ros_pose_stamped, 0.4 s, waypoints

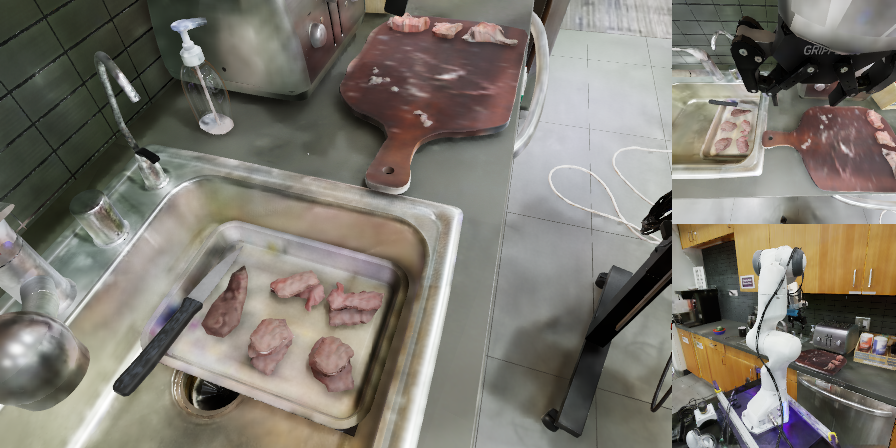R 471 358 215, 19 3 -98, 23 -97 1, 87. Camera 252 797 422, 39 -49 -78, -83 -56 -7
pose: {position: {x: 0.4706, y: 0.3577, z: 0.2151}, orientation: {x: -0.989, y: -0.114, z: -0.095, w: 0.005}}
gripper: {position: 0.0870}

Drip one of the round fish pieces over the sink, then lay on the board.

pose: {position: {x: 0.4904, y: 0.4295, z: 0.1914}, orientation: {x: -0.984, y: -0.124, z: -0.128, w: 0.013}}
